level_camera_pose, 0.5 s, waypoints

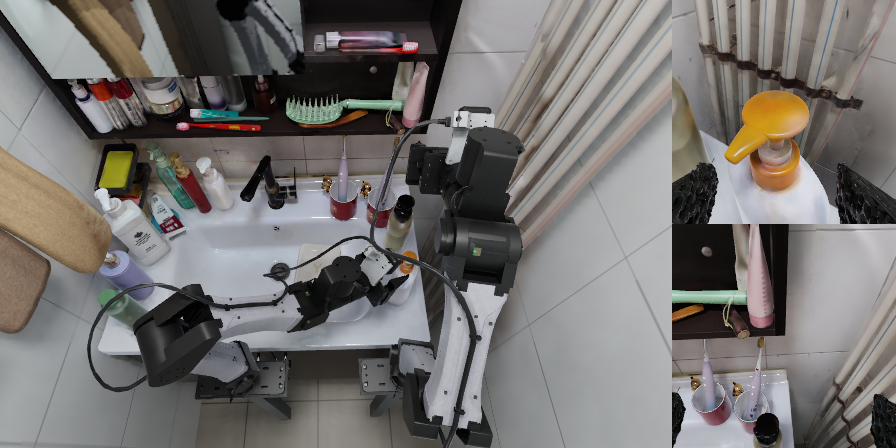R 180 463 429, 6 37 93, 100 0 -7, 94. L 130 770 361, 82 30 49, 52 -3 -86, 59. Camera 946, -1 85 53, 100 1 0
R545616357506537593600500493094 L532693340582530549552497414059

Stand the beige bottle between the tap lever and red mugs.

L525680347581534548551498414064
